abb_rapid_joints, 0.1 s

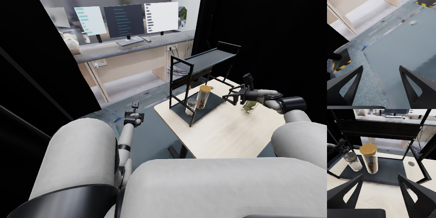R joints 12 47 31 -121 30 32 -57, 546 -314 161, 67 62 -40, 69 -73 2, 88. L joints 5 14 1 -97 -1 40 0, 598 286 -77, 75 15 -65, 0 -98 -22, 89. Torso joints 440. Base. Camera 62 60 536, 70 1 -71, -1 -100 -2
T_ROB_R: MoveAbsJ [12.4,46.6,31.4,-120.5,30.2,31.7,-57.3], vmax, fine, tool0;
T_ROB_R: g_MoveTo 88.1;
T_ROB_L: MoveAbsJ [4.7,13.5,0.8,-96.5,-0.9,39.9,0.0], vmax, fine, tool0;
T_ROB_L: g_MoveTo 89.4;
Set_torso [440.0];
Set_base [0.0,0.0,0.0];

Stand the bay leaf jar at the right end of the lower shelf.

T_ROB_R: MoveAbsJ [14.2,46.6,35.9,-121.9,31.5,34.6,-56.5], vmax, fine, tool0;
T_ROB_R: g_MoveTo 89.6;
